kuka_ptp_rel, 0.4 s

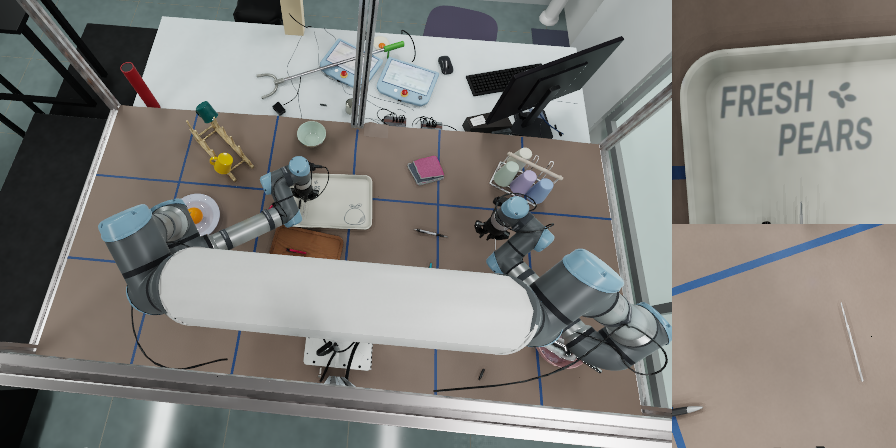R joints 56 -99 113 -75 124 63, 405 -559 148, 0 -2 -100, -33 -95 2, 26. L joints -41 -130 -75 -104 -118 -58, 556 195 33, 0 -1 -100, -2 -100 1, 2. Camera -146 8 1650, 35 2 -94, 8 -100 1

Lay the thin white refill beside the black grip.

R: PTP_REL {A1 -0.43, A2 0.23, A3 -0.05, A4 0.10, A5 -0.15, A6 0.97}
R: GRIP(26.2)
L: PTP_REL {A1 0.13, A2 -0.06, A3 0.57, A4 -0.55, A5 0.08, A6 -0.11}
L: GRIP(0.0)
